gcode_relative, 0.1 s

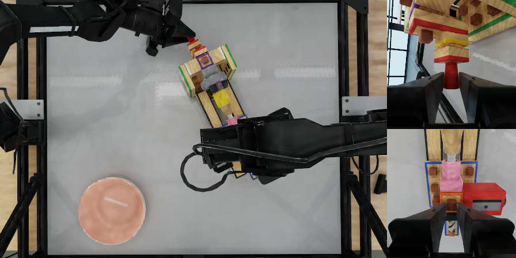R -23 -117 143, -1 -1 -100, 43 -91 0, 13. L 238 5 81, -14 -89 -44, -20 46 -87, 18. Camera -5 -6 716, 1 1 -100, -1 -100 -1

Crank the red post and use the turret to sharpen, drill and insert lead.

T1 G91 G1 X0.9 Y0.4 Z0.2 A0.0 B0.0 C0.0 S0.0
T2 G91 G1 X0.0 Y0.0 Z0.0 A0.0 B0.0 C0.0 S0.0
